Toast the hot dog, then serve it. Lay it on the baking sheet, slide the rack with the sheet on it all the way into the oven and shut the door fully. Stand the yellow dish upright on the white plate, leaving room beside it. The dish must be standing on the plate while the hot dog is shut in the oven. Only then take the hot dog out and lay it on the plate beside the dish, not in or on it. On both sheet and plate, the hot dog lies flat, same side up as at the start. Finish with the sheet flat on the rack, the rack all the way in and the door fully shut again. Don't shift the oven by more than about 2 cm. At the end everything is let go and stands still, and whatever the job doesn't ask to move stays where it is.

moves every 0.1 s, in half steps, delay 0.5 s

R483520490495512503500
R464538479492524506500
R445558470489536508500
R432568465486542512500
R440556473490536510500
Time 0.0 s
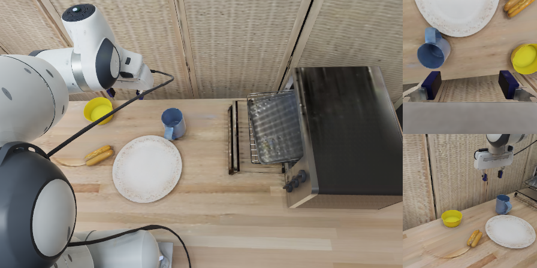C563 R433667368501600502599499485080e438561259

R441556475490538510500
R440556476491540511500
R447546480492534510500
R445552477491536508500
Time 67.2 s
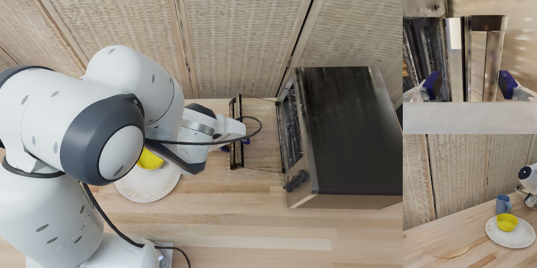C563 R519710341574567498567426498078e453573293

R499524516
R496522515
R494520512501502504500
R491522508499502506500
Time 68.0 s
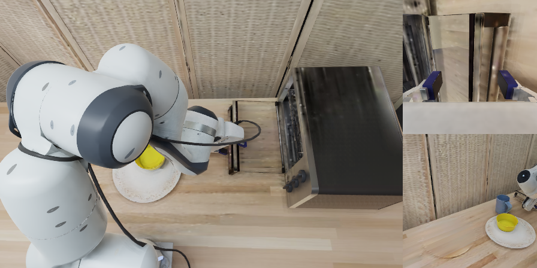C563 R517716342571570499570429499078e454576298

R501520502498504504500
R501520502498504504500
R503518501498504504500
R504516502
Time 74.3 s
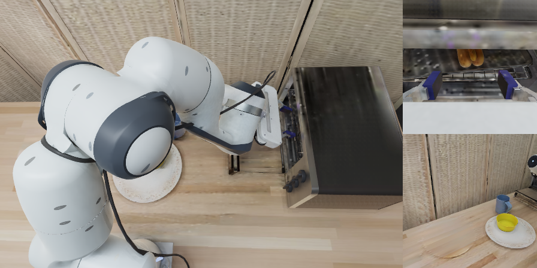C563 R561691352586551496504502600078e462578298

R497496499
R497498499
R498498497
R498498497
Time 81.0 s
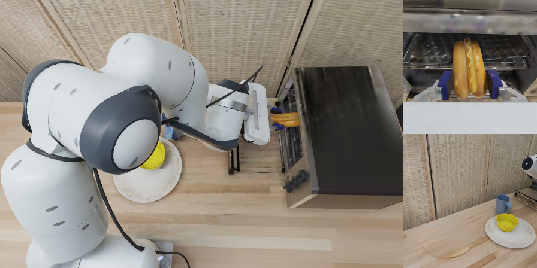C563 R549689354588547496503502600047e456576297

R415494469508500502490
R406496466508500502490
R419494471508500502490
R416494471508500502490
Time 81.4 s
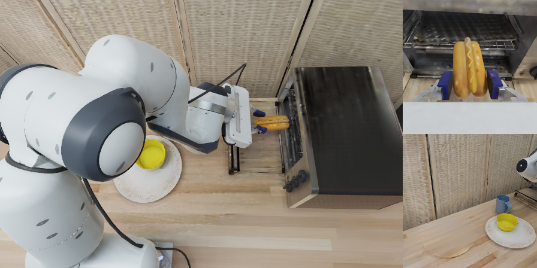C563 R536690351588548496503504600047e452572293

R413492470510502500490
R407494467510502500490
R421492474510500500490
R419492474510500500490
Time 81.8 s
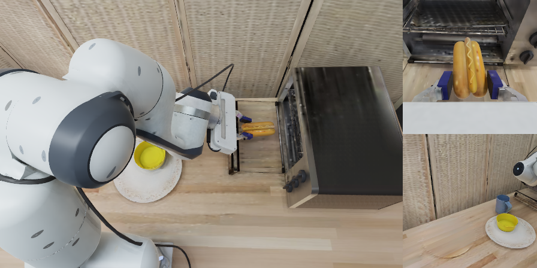C563 R525693347587549495503505600047e449570289

R416494471510500500490
R407494467510500500490
R423492473509500499490
R420492473509500499490
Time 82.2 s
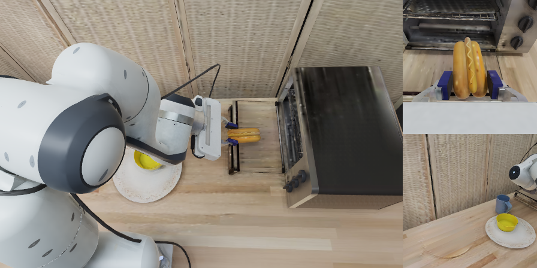C563 R513695343587550495503504600047e446568286

R419492474510500500490
R409494471510500500490
R425490476510498500490
R424490475510498500490
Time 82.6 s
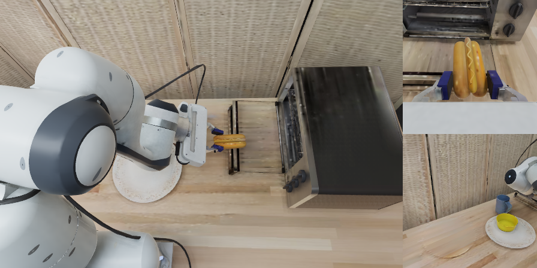C563 R502697339586551495503505600047e443567284

R420492473510500500490
R411494470510500500490
R425492476510498498490
R424492475510498498490
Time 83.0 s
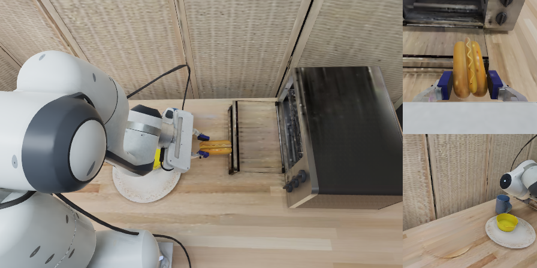C563 R490699335586551494504505600047e440566283

R421494474512498499490
R413496473510500500490
R429492479510498500490
R426494478512498499490
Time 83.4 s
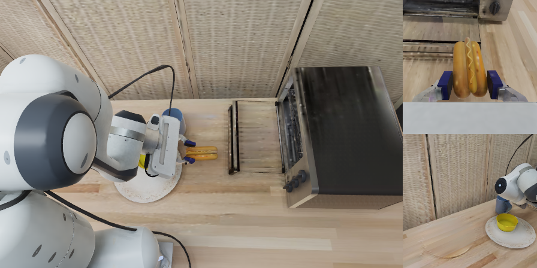C563 R479701331585552494504505600047e437566282

R424496475512498499490
R415500472510500500490
R429498479510498500490
R427500480509498499490
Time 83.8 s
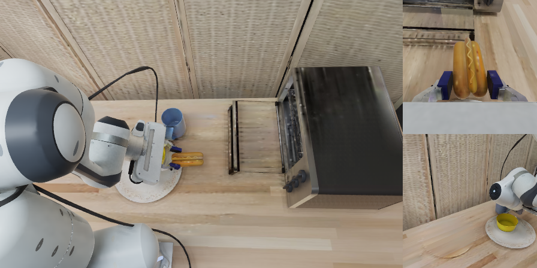C563 R467703327585553494504505600047e433566282

R425504476509500499490
R416508473509500499490
R430508480510498498490
R427514483510498498490
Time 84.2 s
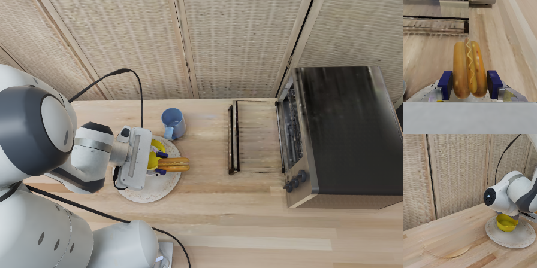C563 R456704323584554494504505600047e429566281

R423520483509500499490
R413526483509500499490
R431520492508500497490
R448536502508500497490
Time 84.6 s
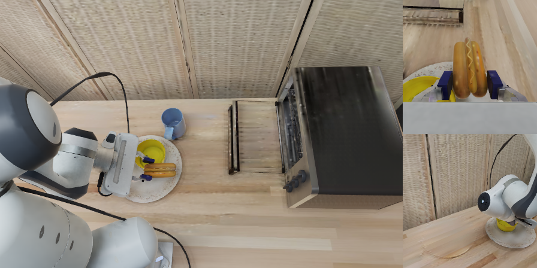C563 R445705319584555495503504600047e425566280

R462548509508502497490
R469556512506502498490
R474548511506502498490
R478546513507500500490
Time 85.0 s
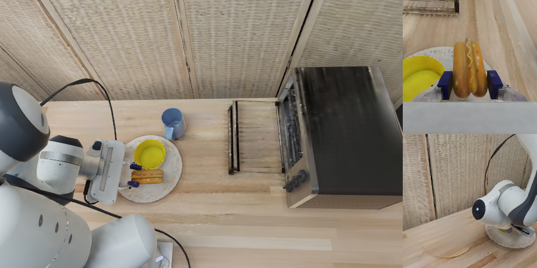C563 R435708314583555496502504600047e421568281

R481544515508500502490
R484540519509498503490
R486538519509498503490
R488534521509496503490
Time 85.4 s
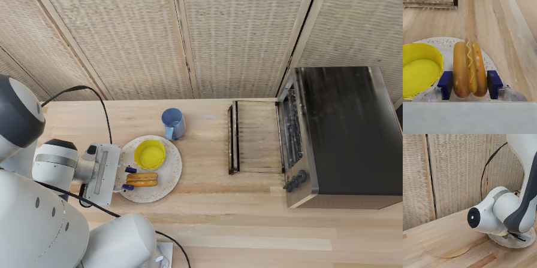C563 R432713314584554495503504600047e417571287

R490532521509496503490
R492532520509496503490
R492532520509496503490
R494530519509496503490
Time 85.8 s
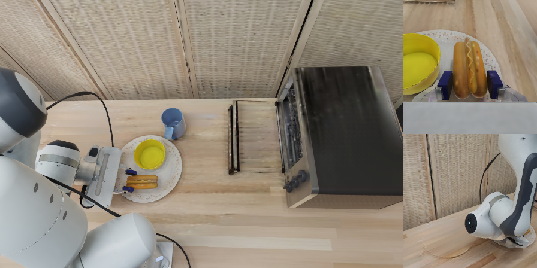C563 R430717314584553493505505600047e414575292

R491524518509496503490
R491518518509496503490
R491514518511496505490
R491512518511496505490
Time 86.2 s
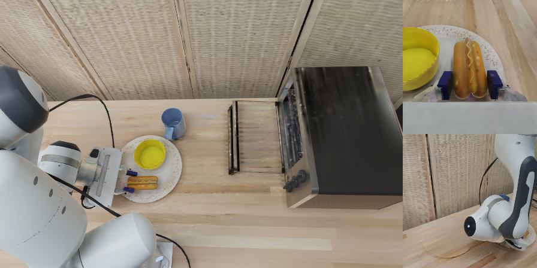C563 R430720314585553493505505600047e412577295

R493512517511496505490
R495510513508496504490
R497508509
R499506506
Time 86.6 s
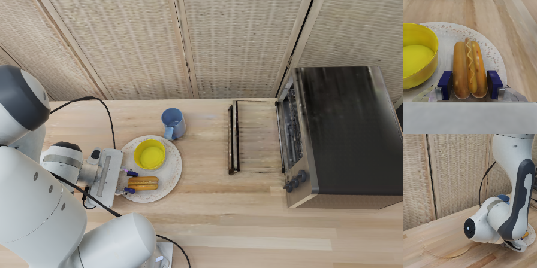C563 R430722314585552493505505600047e412578296

R501502502
hold
hold
hold
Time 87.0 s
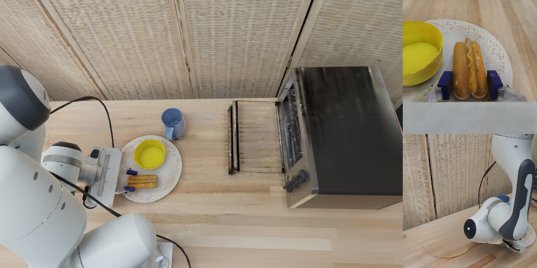C563 R429723316584554497503501600047e411579296

R502500499500502500514
R500500500500500500511
R499500498500500500506
hold
hold
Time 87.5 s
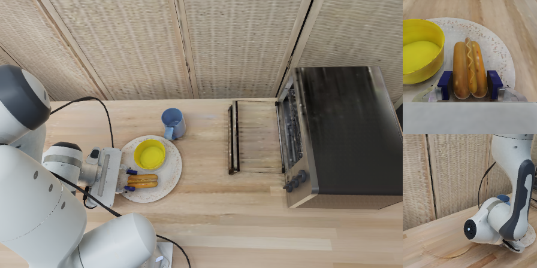C563 R429723316584555498503500600047e411579297

hold
R489476498
R479452498
R472424498
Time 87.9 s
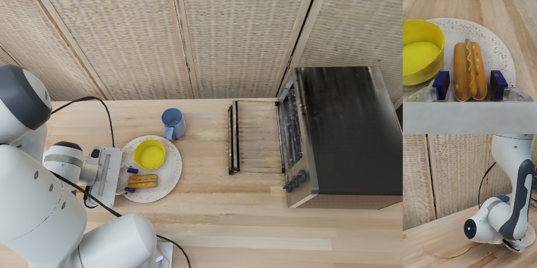C563 R429723316584555497503500600057e412578296

R469396497
R503394505508512502500
R541402513517520503500
R557426504517520503500
R579446501519524504492
R589460502523526506492
R580472503523524506500
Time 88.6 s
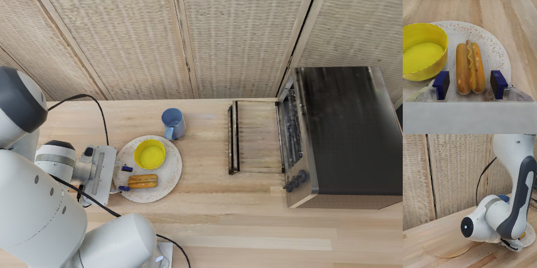C563 R425716318584555499504497600057e414575292

R583476508527524508495
R586476511530524508495
R573476507527520508500
R576474508528522509500
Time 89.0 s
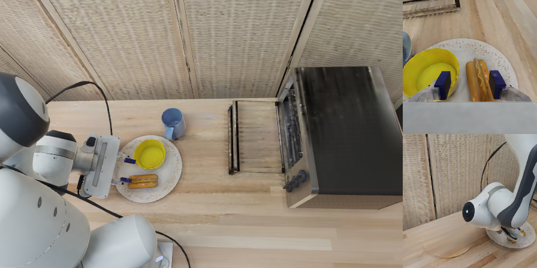C563 R434709321583555495515487598050e420570286

R580472510533524509500
R569474508527522508500
R573474507530524508492
R577474510531524510492
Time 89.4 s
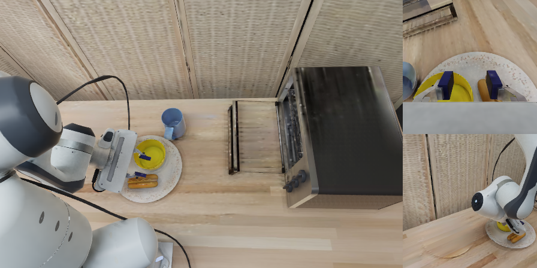C563 R446708324581558492527475593045e426568284

R565476506527520508500
R571476507530522508500
R575474509532524507500
R562476508527522508500
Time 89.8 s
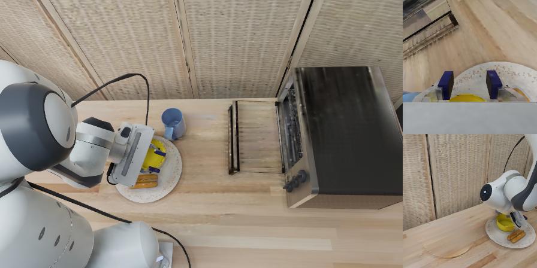C563 R457707328579561491538463585041e431566282

R568476511530522508492
R573474517532524507492
R564474519529522507500
R571474521529522507495
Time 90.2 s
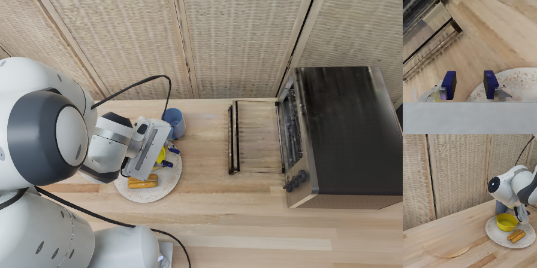C563 R469706331576564491549453573038e436566281

R577474527532524507495
R568476524529520507500
R572484523533524506500
R574494526536528507500
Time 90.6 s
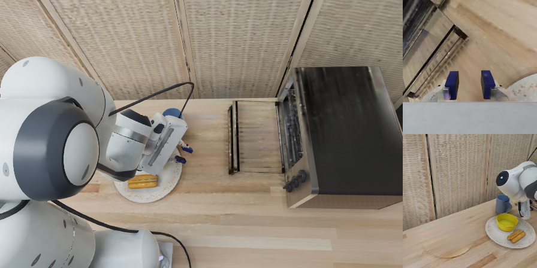C563 R480705332573567490558445560031e440565279

R572514526539532507495
R570532527539534507495
R556560522538534505500
R541574520535532505500
